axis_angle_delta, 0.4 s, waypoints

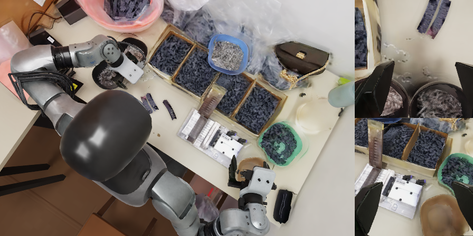R 173 -279 185, 74 32 -59, 37 -93 -5, 82. L 200 165 92, -4 -36 -93, -100 9 0, 70. Camera 83 -95 848, 12 8 -99, 56 -83 0

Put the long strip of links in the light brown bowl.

right position: 0.0 0.0 0.0
left position: 0.3 1.4 0.6; rotation: -0.92 -0.39 -0.11 0.7; gripper: 7.0
